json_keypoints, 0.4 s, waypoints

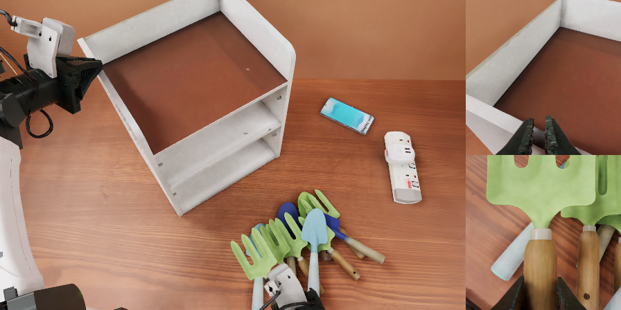R 99 -60 91, 51 32 -80, 56 -83 2, 21. L 421 284 414, 80 -46 -39, -50 -86 -1, 7. Camera 4 7 861, 48 5 -87, 4 -100 -3
{"right": {"points": [37.9, -98.6, 186.5, 87.1, -42.9, 90.1, 110.1, -76.5, 91.0]}, "left": {"points": [325.0, 339.2, 460.3, 413.8, 271.9, 413.7, 427.5, 295.3, 413.9]}}

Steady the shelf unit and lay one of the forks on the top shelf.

{"right": {"points": [100.6, -74.9, 298.7, 160.0, -20.6, 209.2, 171.6, -36.9, 209.2]}, "left": {"points": [327.2, 340.4, 455.9, 415.3, 273.2, 407.9, 428.4, 295.7, 407.7]}}
